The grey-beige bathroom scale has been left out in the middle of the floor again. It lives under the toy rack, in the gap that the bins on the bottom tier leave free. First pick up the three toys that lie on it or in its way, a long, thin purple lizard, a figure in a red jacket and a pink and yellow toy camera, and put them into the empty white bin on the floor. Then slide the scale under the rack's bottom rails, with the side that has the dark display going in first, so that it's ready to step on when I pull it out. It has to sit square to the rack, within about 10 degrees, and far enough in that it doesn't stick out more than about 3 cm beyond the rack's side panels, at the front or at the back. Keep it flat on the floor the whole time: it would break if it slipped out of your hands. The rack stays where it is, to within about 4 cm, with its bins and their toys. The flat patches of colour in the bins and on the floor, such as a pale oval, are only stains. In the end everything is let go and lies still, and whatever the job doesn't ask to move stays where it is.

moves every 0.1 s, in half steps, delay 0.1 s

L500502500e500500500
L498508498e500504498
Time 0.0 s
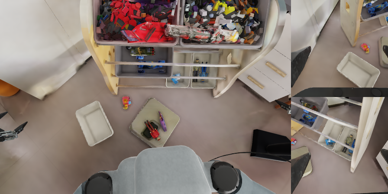C573 R652691311457559568584499554102e645675184 L368691286534558574591499459102e396676163

L495518495498498498500e502508498
L491528493496496498500e504512497
L489536491497496496500e505514495
L489544489497494496500e507518493
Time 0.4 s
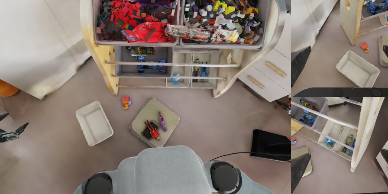C573 R652691311457559568584499554102e645675184 L367694285534559574591497460102e396677163

L487556488495494495500e509524491
L492564487495494493500e507528493
L496572487495494491500e509532493
L498580486493494491500e511536493
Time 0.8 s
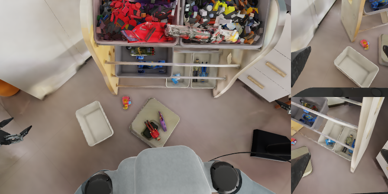C573 R652691311457559568584499554102e645675184 L365707282533560573593491464102e398683161

L504588488493496489500e511538495
L509594489494496487500e511542495
L515602490492496487500e512546498
L523608493492496487500e514550500
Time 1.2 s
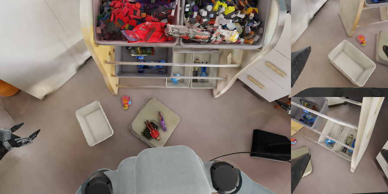C573 R652691311457559568584499554102e645675184 L366725280536561571593482468102e400691160

L534612498492498487500e514554502
L550616502492502485500e515558506
L563618508492504483500e515560510
L575620514494506483500e516562514
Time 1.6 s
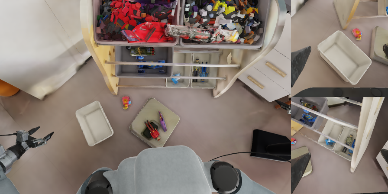C573 R652691311457559568584499554102e645675184 L374749279542561567591471470102e403702161

L588618520494508483500e516564518
L604614526492510483500e515564524
L619608534494514483500e516566530
L632602537496518483500e515568536
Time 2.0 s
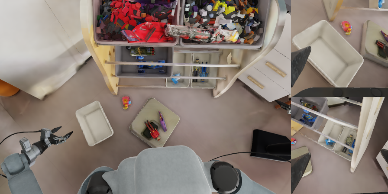C573 R652691311457559568584499554102e645675184 L392773283553559561585459467102e406715165

L646594541496520483500e517566543
L658584545498522484500e516566548
L669574546500526486500e517564555
L680562546500530488500e516562561
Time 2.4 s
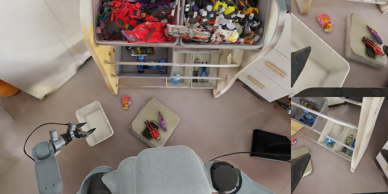C573 R652691311457559568584499554102e645675184 L418790290565555553576450458102e409727172

L686548544501532490500e516560567
L689536539505534491500e517556571
L694524531507538493500e518552577
L692516525509540495500e517546583
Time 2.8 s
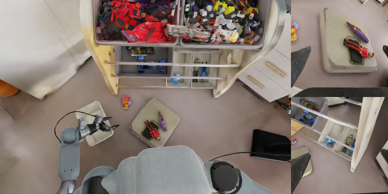C573 R652691311457559568584499554102e645675184 L460803299580549534558445440102e413740188

L691504517510540497500e517542587
L685500506512542500500e517534589
L676494495514544502500e516528593
L665492487516544504500e516522597
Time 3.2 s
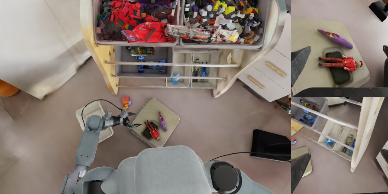C573 R652691311457559568584499554102e645675184 L499804301588546513538450422102e416748205

L654492476517544506500e516516597
L642492466519546509500e518510597
L624496458521546511500e518502597
L609500456523544511500e516496597
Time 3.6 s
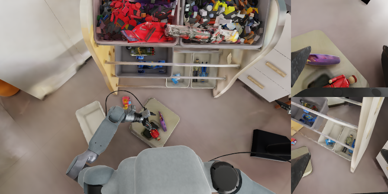C573 R652691311457559568584499554102e645675184 L529804295585551491513462408102e420751225

L591508449524544513500e514488595
L573514447524544515500e516484595
L555520449524544515500e516478591
L538526453526542517500e517472589
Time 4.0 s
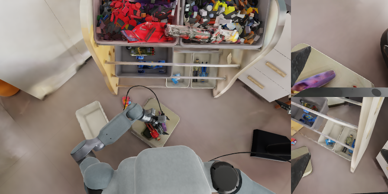C573 R652691311457559568584499554102e645675184 L546806285574562475486478403102e423748244

L522534458526540519500e515468585
L507538461526538519500e514464578
L494542469526536519500e513462574
L481544473524536519500e513458570
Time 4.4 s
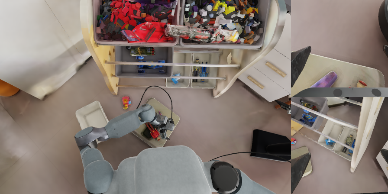C573 R652691311457559568584499554102e645675184 L550814277557577469461492408102e426742261

L470542482524534519500e514456566
L459544491524532519500e512456560
L454542498522530519500e513456554
L451540504522528519500e514456550
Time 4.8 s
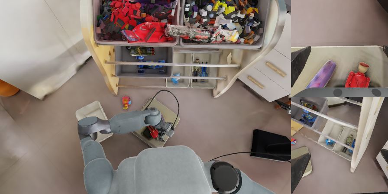C573 R652691311457559568584499554102e645675184 L543823274538588472441500419102e429733274

L448536509520526517500e512456546
L444532511518524516500e511458540
L443530517516522516500e510460536
L449524518514518514500e510464532
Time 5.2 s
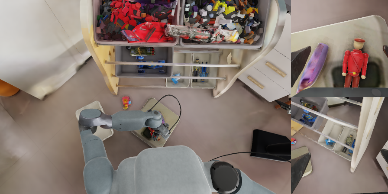C573 R652691311457559568584499554102e645675184 L532830276522595479427502431102e431725282

L453520520512516514500e509468525
L455518518511514511500e507472521
L462514515509512509500e506476517
L468510514507510509500e504480515
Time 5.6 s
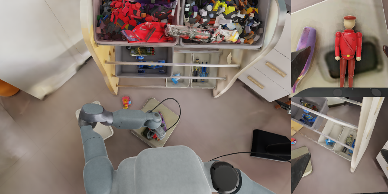C573 R652691311457559568584499554102e645675184 L524834279513598485421501439102e433719287

L481506510505506505500e505486511
L489504507504504502500e501492506
L494502501e500496502
hold
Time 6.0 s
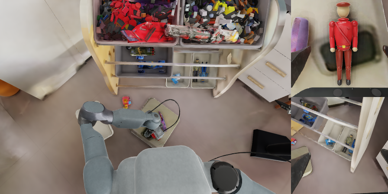C573 R652691311457559568584499554102e645675184 L519836281508599488418500443102e434716289

hold
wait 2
L504518501500500500490
L508538503500498500490
L504550501500498500489
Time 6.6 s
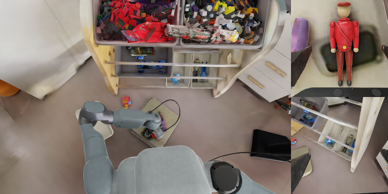C573 R652691311457559568584499554102e645675184 L519838281508599488418500443097e435717289

L502550500500500502494
L500544498
L502536498e505532480
L498522498500498500460e496524483
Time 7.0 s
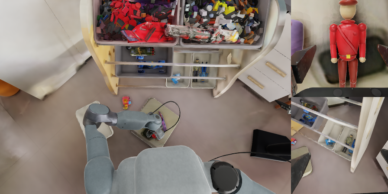C573 R652691311457559568584499554102e645675184 L520846281507599489418500443089e438722287

L500506498498498498460
L499500504500498500460
L499500504500498500460
L500500502500498500460
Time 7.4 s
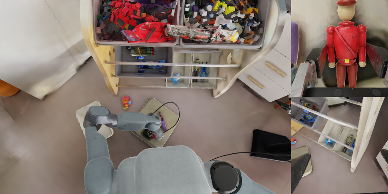C573 R652691311457559568584499554102e645675184 L520848281508599488418500443056e438724286

L500500502500500500460
L500500502500500500460
L500480500
L500460500
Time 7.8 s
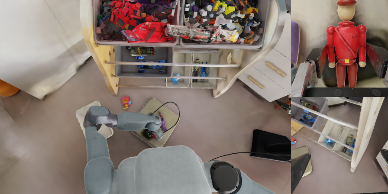C573 R652691311457559568584499554102e645675184 L520848281507599488418499442056e437724286

L504428501
L504408499
L506440501e479480503
L504480499e490500497
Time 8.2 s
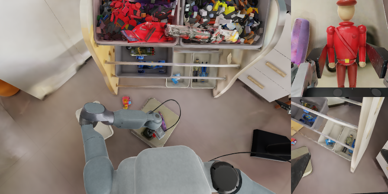C573 R652691311457559568584499554102e645675184 L520834282507599489418499442056e434718288

L499500494
L501500496
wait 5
L473478503
L449458507502502498490
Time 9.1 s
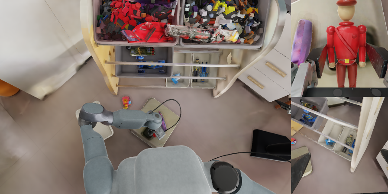C573 R652691311457559568584499554102e645675184 L520833281508599489418500442056e433718288

L440452512
L447458507502502496490
L443466507502502496490
L440470508502502496490
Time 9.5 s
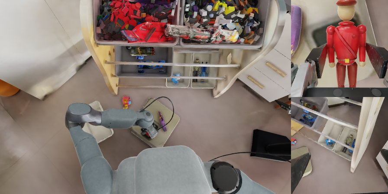C573 R652691311457559568584499554102e645675184 L509825283509599490418501443056e421710285

L438474510502504496490
L436478510
L434486510502502498490
L436490510502502496490
